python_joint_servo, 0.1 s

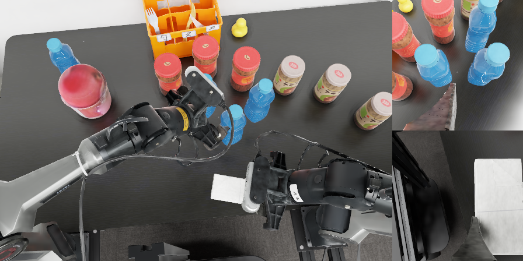R joints 69 44 -38 3 55 -8, 63 -115 190, 15 51 -85, 96 -27 0, 49. L joints -58 87 -69 4 36 -7, 231 -53 205, 34 -52 -78, -84 -55 0, 87. Camera -46 -5 895, 34 -2 -94, -11 -99 -1
right.servo_j([1.198, 0.767, -0.666, 0.053, 0.967, -0.133])
right.gripper.move(0.049)
left.servo_j([-1.015, 1.510, -1.213, 0.072, 0.635, -0.117])
left.gripper.move(0.087)

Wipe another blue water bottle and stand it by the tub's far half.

right.gripper.move(0.034)
left.servo_j([-1.047, 1.541, -1.242, 0.059, 0.663, -0.106])
left.gripper.move(0.088)
